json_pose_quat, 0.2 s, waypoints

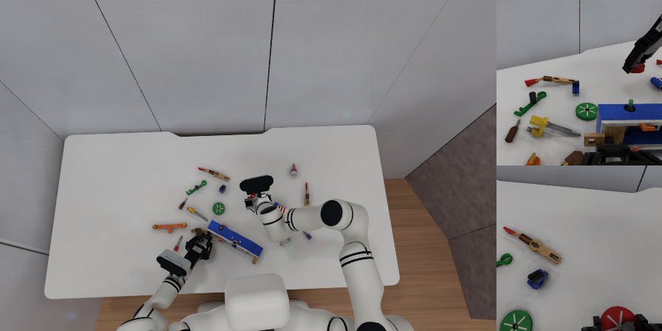R 414 -16 67, 43 9 -90, 20 -98 0, 43. L 285 160 39, 75 -43 -50, -49 -87 1, 24. Camera 68 22 1350, 34 -1 -94, -3 -100 0
{"right": {"position": [0.414, -0.016, 0.067], "rotation": [0.023, -0.969, -0.097, -0.227], "gripper": 0.043}, "left": {"position": [0.285, 0.160, 0.039], "rotation": [0.130, 0.838, -0.219, 0.483], "gripper": 0.024}}

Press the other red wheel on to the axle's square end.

{"right": {"position": [0.380, 0.029, 0.086], "rotation": [0.055, -0.949, -0.217, -0.222], "gripper": 0.027}, "left": {"rotation": [0.130, 0.839, -0.218, 0.482], "gripper": 0.007}}
